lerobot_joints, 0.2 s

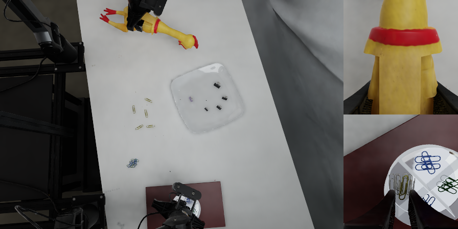R joints -7 103 -56 -1 48 -60, 301 -334 48, 1 0 -100, 81 -58 1, 14. L joints 10 99 -69 0 67 33, 315 313 125, 0 0 -100, -52 -86 0, 54. Camera 319 -160 757, 4 19 -98, 98 -21 0
{"right_j1.pos": -7.1, "right_j2.pos": 103.4, "right_j3.pos": -56.4, "right_j4.pos": -0.8, "right_j5.pos": 48.4, "right_j6.pos": -60.5, "right_grip.pos": 14, "left_j1.pos": 9.6, "left_j2.pos": 98.7, "left_j3.pos": -69.5, "left_j4.pos": 0.2, "left_j5.pos": 67.1, "left_j6.pos": 33.4, "left_grip.pos": 54}

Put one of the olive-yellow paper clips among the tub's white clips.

{"right_j1.pos": -6.7, "right_j2.pos": 103.2, "right_j3.pos": -56.6, "right_j4.pos": -0.8, "right_j5.pos": 48.9, "right_j6.pos": -60.0, "right_grip.pos": 22, "left_j1.pos": 9.6, "left_j2.pos": 98.7, "left_j3.pos": -69.5, "left_j4.pos": 0.2, "left_j5.pos": 67.1, "left_j6.pos": 33.4, "left_grip.pos": 51}
